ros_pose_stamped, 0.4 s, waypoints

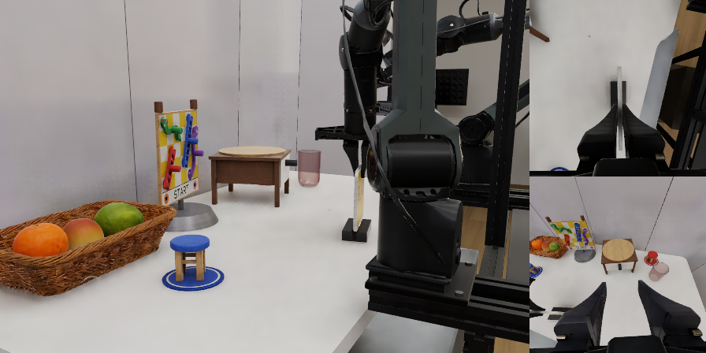R 247 -257 281, 81 24 -53, 28 -96 0, 51. L 165 -9 129, 5 -26 -97, -98 -22 0, 6. Camera -123 877 282, 48 -86 -18, -87 -49 0
right_pose: {position: {x: 0.2470, y: -0.2572, z: 0.2814}, orientation: {x: -0.867, y: -0.124, z: -0.478, w: 0.069}}
right_gripper: {position: 0.0511}
left_pose: {position: {x: 0.1653, y: -0.0086, z: 0.1286}, orientation: {x: 0.774, y: -0.620, z: 0.102, w: 0.084}}
left_gripper: {position: 0.0057}

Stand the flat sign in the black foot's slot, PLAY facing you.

right_pose: {position: {x: 0.2469, y: -0.2572, z: 0.2816}, orientation: {x: -0.867, y: -0.124, z: -0.479, w: 0.068}}
right_gripper: {position: 0.0500}
left_pose: {position: {x: 0.1664, y: -0.0080, z: 0.1235}, orientation: {x: 0.775, y: -0.617, z: 0.103, w: 0.084}}
left_gripper: {position: 0.0000}
